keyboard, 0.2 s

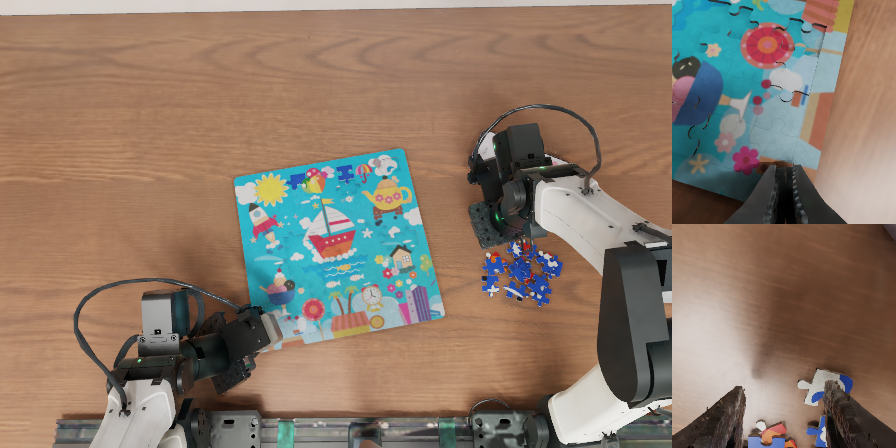R 241 859 290, 0 99 13, 96 -3 28, 42. L -127 869 111, 59 75 28, 44 -1 -90, 0. Camera 890, -1 95 33, 100 2 0

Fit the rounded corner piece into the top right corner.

R> d7 f5 s3 e4
